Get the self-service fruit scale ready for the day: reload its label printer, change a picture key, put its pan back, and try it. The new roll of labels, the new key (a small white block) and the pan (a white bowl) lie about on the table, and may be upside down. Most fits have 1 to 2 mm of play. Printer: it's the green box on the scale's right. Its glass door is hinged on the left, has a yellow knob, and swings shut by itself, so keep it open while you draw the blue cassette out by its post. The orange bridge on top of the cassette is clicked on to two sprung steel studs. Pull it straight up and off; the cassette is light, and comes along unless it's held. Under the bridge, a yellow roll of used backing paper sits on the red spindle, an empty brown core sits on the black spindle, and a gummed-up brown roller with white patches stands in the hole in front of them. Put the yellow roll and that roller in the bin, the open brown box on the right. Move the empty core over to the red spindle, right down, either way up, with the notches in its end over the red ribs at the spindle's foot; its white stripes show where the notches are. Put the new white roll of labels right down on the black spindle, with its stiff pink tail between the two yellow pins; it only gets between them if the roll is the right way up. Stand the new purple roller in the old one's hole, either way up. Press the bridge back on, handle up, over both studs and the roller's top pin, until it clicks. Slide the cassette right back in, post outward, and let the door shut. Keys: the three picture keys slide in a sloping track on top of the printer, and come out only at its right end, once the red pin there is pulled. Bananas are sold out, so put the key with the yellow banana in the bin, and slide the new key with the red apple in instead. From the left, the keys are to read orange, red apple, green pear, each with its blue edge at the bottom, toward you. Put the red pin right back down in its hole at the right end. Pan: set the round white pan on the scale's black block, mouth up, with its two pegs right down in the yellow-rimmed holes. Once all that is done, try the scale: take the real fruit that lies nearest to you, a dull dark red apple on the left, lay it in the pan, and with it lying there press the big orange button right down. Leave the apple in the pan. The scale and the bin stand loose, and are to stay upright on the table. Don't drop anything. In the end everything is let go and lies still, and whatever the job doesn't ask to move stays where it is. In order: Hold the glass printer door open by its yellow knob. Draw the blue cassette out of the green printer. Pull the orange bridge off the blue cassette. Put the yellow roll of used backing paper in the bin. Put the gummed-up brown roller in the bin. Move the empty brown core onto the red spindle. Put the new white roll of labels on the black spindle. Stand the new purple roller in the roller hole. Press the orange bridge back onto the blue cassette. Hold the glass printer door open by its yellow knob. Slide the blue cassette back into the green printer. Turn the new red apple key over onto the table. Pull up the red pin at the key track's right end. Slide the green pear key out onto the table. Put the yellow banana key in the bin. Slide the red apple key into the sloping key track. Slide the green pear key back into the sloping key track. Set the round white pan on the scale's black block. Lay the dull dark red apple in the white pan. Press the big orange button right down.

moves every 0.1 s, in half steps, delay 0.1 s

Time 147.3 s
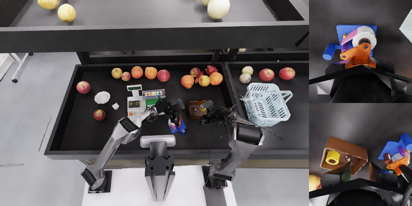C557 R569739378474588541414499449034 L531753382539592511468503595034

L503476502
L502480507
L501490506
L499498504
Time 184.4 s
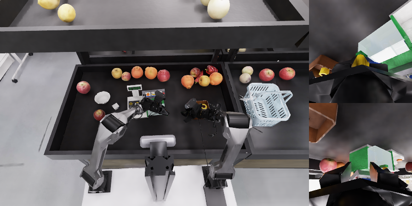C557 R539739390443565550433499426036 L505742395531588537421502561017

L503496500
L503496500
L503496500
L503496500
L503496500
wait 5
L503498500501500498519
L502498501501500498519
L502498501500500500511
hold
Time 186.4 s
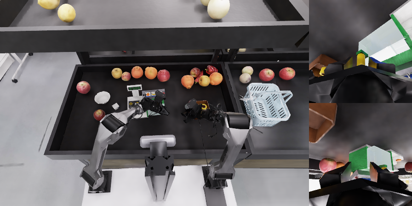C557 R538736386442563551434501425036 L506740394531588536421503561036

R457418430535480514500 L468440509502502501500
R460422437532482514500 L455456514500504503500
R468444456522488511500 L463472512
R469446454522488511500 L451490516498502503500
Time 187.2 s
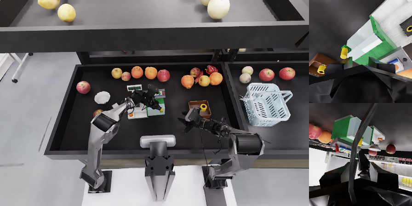C557 R530718369430543556445517418038 L493733399530589534424501565036

R464434441525484516500 L418518516494506505500
R463434440524484515500 L422520514494506505506
R464434438525484516500 L423522512492506504506
R464434438525484516500 L423524510491506506500
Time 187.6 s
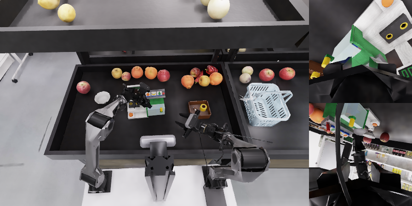C557 R525708360423532556451527417042 L479735403529590532426499567040

R465434436524484518500 L423528510489506504500
R465434436522486517500 L424530508489506504500
R467434438522486517500 L426528509489506504500
R476456459514490515500 L451520506490504503500
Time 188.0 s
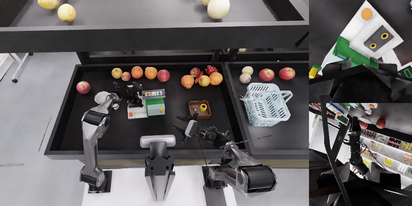C557 R519696348416517552458540418042 L465738407526592529429499570041

R477456460511490516500 L452520504490504503500
R475450454514488515500 L446520505489506502500
R471440446517488518500 L434524508489506502500
R480458463509492514500 L449520502490504500500
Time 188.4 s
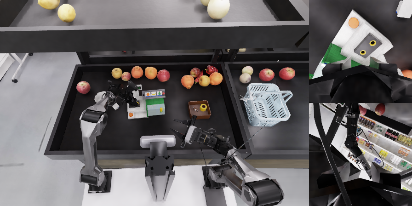C557 R514687340411507546463548421042 L456740409525593526431498573041

R491482488500498510500 L445520504490504500506
R501500506495502506500 L439522504489506502506
R500504510494504505500 L436522505489506502500
R500504510492504507500 L429524504488506503500
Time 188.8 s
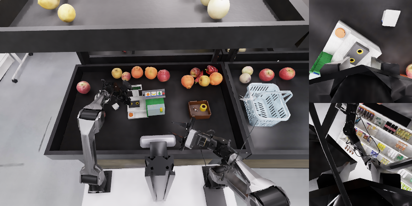C557 R513684337410504544464550421042 L446743412524594524433498575047

R502504511492504507500 L422526507488506503500
R501504508493504502500 L422526504488508503500
R499504504 L423526502488508503500
R499504504 L431526498488508503500
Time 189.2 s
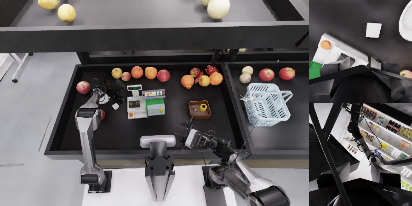C557 R514684338411502546461548421042 L433746416522595521436498576047

L442524497488506503500
L455520494487506500500
L467514490488504499500
L481518486488504499500
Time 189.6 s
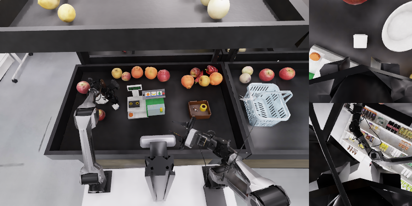C557 R514684338411503546461547421042 L425750419520596518437499578047

L492522484491504498500
L498524483491502498500
L498522483492502497500
L498522486492500497500
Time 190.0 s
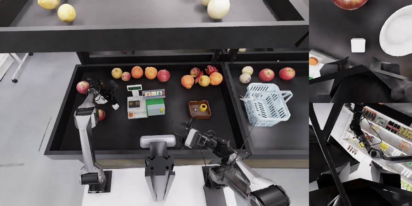C557 R514684338411503546461547421042 L424752418520596517439499579047

L496522485494500498500
L498524486492500497500
L498518486492500497500
L499512484492500497500
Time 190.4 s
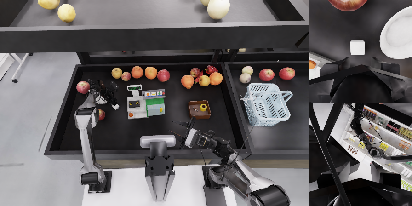C557 R514684338411503546461547421042 L423756418520597516439500579047

L500504487495500496500
L500500487
L500500487495498496500
L501500486492498497500
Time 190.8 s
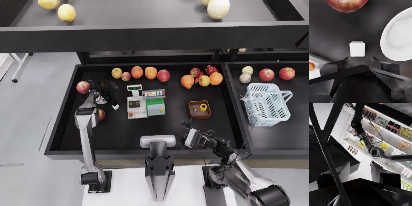C557 R514684338411503546461547421042 L423756418520597516439499579047

L502498487495498496500
L504498488
L503498492
L502496497
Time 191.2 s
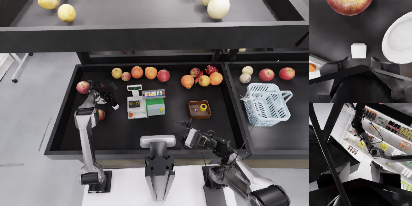C557 R514684338411503546461547421042 L423757417520597515439501579047

L501496498
L503496500
hold
hold
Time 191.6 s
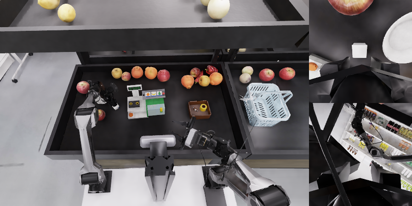C557 R514684338411503546461547421042 L423756417521597515439501579047

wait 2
L500518500
L500530500
L500540500
L499536502
L499534502
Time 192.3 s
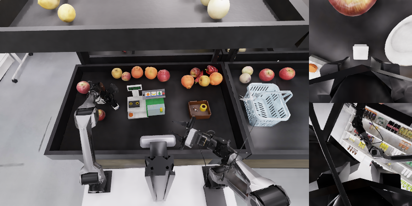C557 R514684338411503546461547421042 L423758416521597514438502579047

L499530504
L499530504
L498532503
L498530503
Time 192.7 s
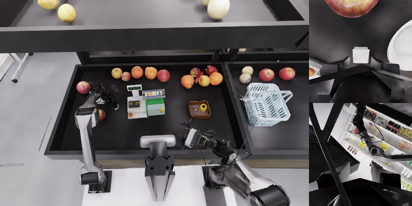C557 R514684338411503546461547421042 L423762416521597514438502579047

L498530503
L498528503
L498522503
L499516502
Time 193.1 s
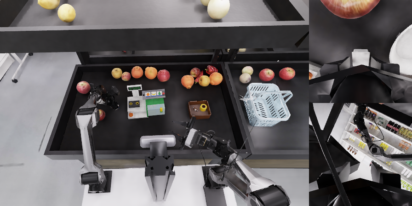C557 R514684338411503546461547421042 L423765416521597514438502579047

L498512503
L498512503
L498512503
L498508503
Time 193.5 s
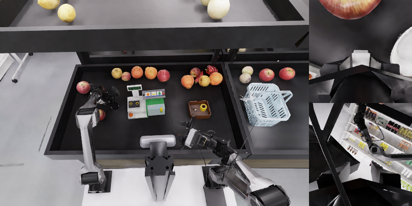C557 R514684338411503546461547421042 L423765416521597514438502579047

L499504502
hold
hold
L498500499499500502460
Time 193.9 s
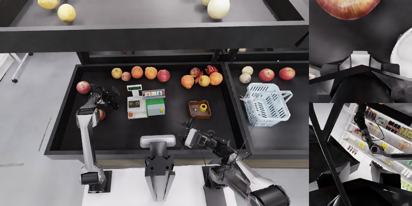C557 R514684338411503546461547421042 L423766416521597514438502579047

L498500499499500502460
L500500500500500500464
L500500500500502500464
L498500499499502502464
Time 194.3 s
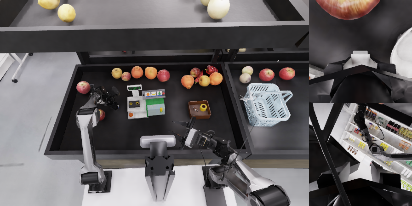C557 R514684338411503546461547421042 L423766416521597514438502579037

hold
hold
hold
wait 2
L501472498
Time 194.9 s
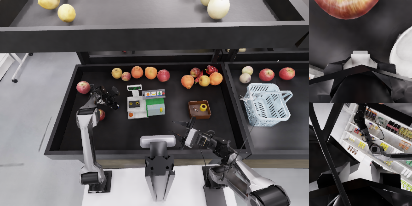C557 R514684338411503546461547421042 L423766417521597515439501579037

L501444498
L503418500
L503398502
L531396478501496488490
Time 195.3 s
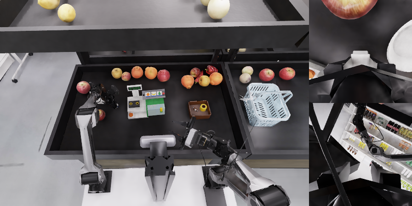C557 R514684338411503546461547421042 L423758416521597513439502579037

L557404450498494479490
L583412430494494471490
L597420420494492465490
L602424417492492464490
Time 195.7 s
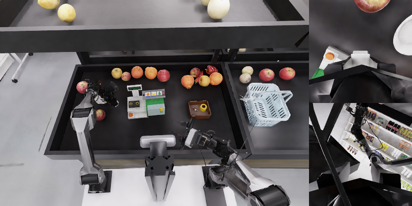C557 R514684338411503546461547421042 L430745409528595513438508578037

L602424417493492462490
L601424418493492462490
L602426417492492461490
L602428417492490461490
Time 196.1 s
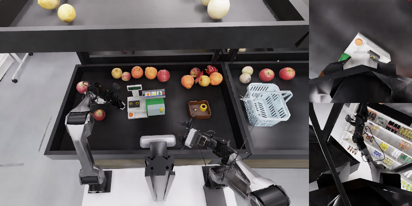C557 R514684338411503546461547421042 L444732396544589511438521576037

L604428415490490460490
L604428415487490460490
L604428415487492460490
L602430414486492459490
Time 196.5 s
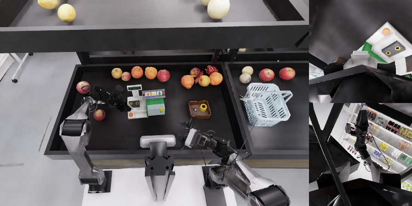C557 R514684338411503546461547421042 L460717381559580512440534572037

L603430412484492458490
L603430412482492457490
L603428412482492457490
L602428414482492457490
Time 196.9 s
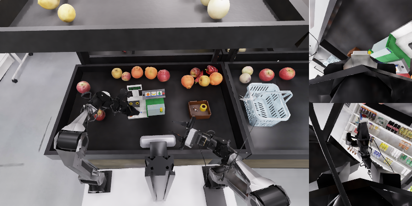C557 R514684338411503546461547421042 L473707369570570512444544570037

L600428417482490457490
L599428422482490457490
L598428423481490458490
L596428425481490458490
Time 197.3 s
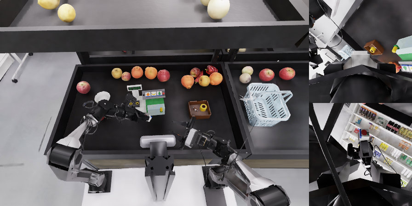C557 R514684338411503546461547421042 L489693352583555512452558567037

L595428426478488459490
L566452455481490468490
L539478484483492480490
L519498504486494489490
